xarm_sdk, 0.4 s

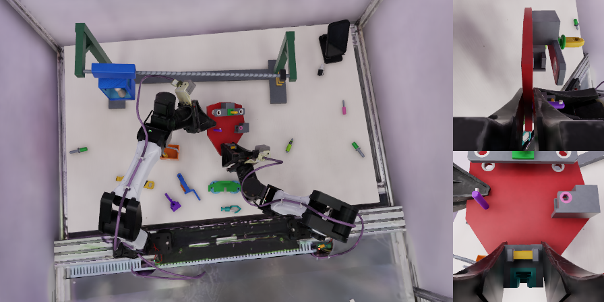R 293 -24 144, 98 20 -7, 13 -82 -56, 38. L 367 28 184, 29 -81 -50, -32 -58 75, 8. Camera 40 21 1391, 19 -3 -98, -10 -99 1
right.set_servo_cartesian([292.6, -23.7, 144.4, -97.3, -55.5, -72.2])
right.set_gripper_position(376)
left.set_servo_cartesian([367.2, 27.6, 183.8, 123.6, -25.6, 3.9])
left.set_gripper_position(78)

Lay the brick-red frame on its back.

right.set_servo_cartesian([292.9, -23.3, 146.8, -96.8, -55.2, -72.6])
right.set_gripper_position(0)
left.set_servo_cartesian([367.3, 27.8, 184.0, 123.6, -25.6, 3.9])
left.set_gripper_position(271)
